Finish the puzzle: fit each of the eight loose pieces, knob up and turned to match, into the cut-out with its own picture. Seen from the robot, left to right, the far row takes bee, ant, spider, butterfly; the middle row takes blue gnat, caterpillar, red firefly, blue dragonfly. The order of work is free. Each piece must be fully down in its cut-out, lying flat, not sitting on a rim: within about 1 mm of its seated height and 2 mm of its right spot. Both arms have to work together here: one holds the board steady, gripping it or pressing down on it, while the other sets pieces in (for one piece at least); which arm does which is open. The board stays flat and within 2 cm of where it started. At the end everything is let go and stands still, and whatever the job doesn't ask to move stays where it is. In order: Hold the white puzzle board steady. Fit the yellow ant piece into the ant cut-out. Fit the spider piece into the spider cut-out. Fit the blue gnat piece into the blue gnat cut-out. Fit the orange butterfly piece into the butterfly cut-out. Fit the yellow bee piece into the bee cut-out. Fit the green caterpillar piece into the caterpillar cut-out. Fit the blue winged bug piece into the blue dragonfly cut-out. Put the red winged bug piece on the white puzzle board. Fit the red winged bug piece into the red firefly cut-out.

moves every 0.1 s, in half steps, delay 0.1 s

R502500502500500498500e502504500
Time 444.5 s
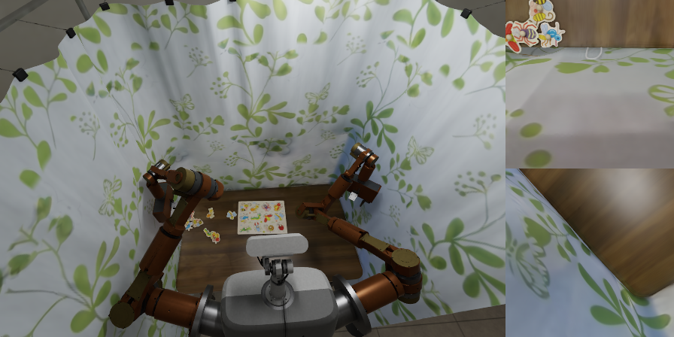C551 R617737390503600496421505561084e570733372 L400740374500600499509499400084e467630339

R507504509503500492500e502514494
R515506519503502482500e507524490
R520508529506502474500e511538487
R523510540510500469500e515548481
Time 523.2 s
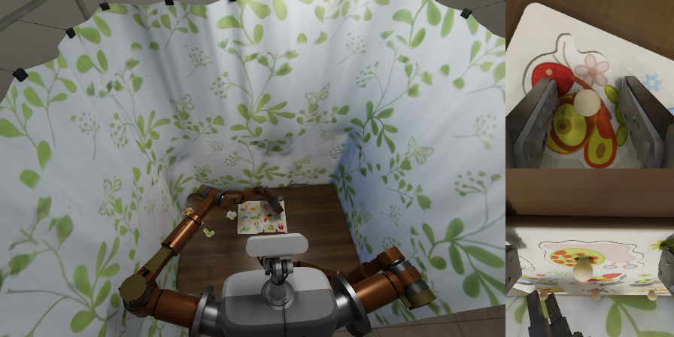C551 R520815385498571571400500497066e598791311 L537815425541590516542497409027e467691365

L500488500
L500462500
L500436502
L500428502
L500428504
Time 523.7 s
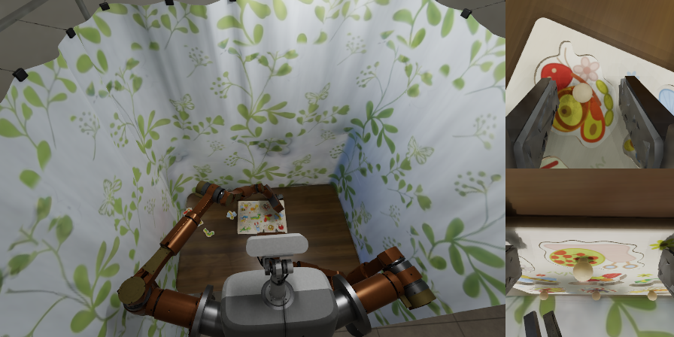C551 R520815385498571571400500497066e598791311 L537807424540590516542497409027e467684365

L502428502
L502428504
L500428504
L500428502
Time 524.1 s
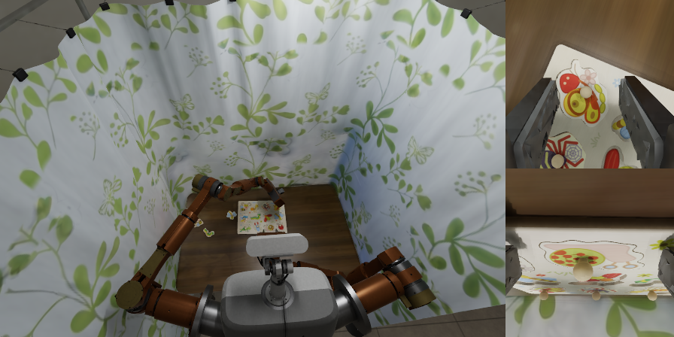C551 R520815385498571571400500497066e598791311 L537792424540590516542497409027e467671363

L502458502
L502488502
hold
hold
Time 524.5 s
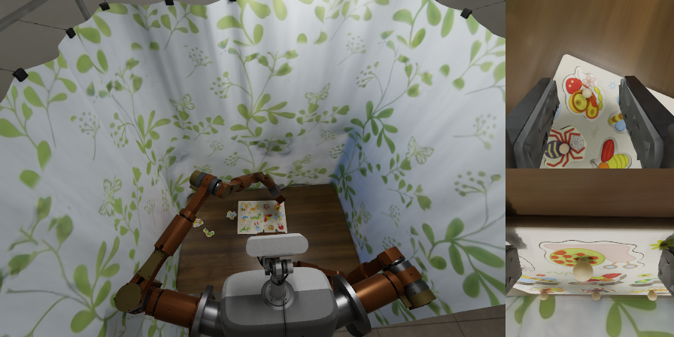C551 R520815385498571571400500497066e598791311 L537784425541590516542497409027e466665362

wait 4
L484506503500498502500e496498502
L437524510500498506500e481496511
L377544516499498512500e463492520
L318558518497494518500e446490528
L275566507495492522500e432488534
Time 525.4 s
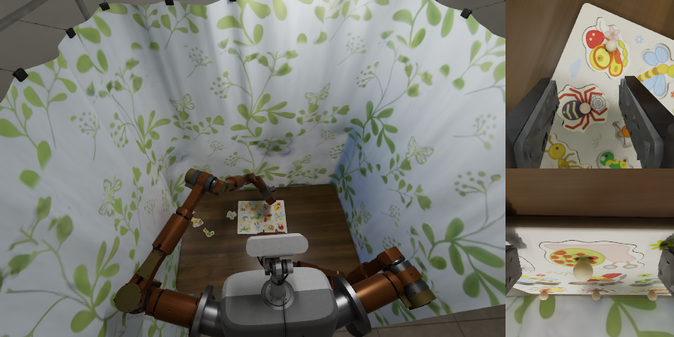C551 R520815385498571571400500497066e598791311 L518792426534593515543499410027e461664365

L244566491492490524500e420488535
L230562466488488523500e414488532
L229552442486486523500e410488528
L245540421487484521500e412486522
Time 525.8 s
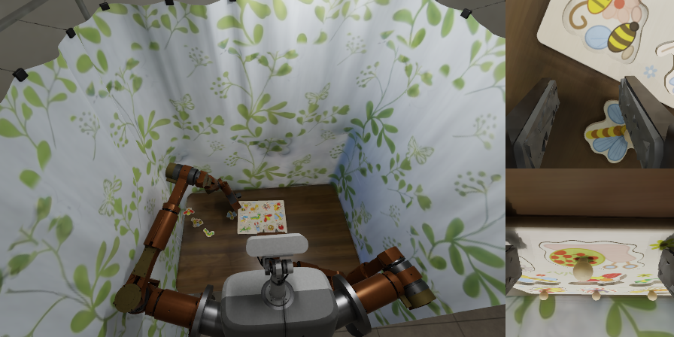C551 R520815385498571571400500497066e598791311 L463806422516598510548501412027e444661372

L276528407487486519500e419488517
L318516406487486515500e431490511
L367508423489488511500e447494507
L425504453494494506500e468496504
